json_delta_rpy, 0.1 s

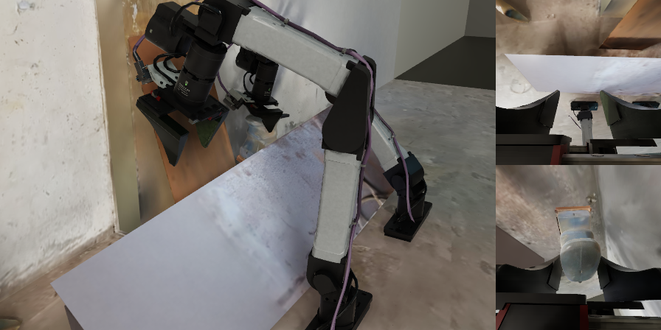R 488 -329 156, 26 4 -96, 89 -39 22, 65. L 280 277 315, 48 0 -88, 2 -100 1, 87. Camera -260 922 631, 50 -78 -39, -84 -54 -1

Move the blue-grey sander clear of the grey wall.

{"right": {"position": {"x": 0.1, "y": -0.1, "z": 2.6}, "rotation": {"roll": 0.0, "pitch": -0.2, "yaw": 0.0}, "grip": 0.28}}
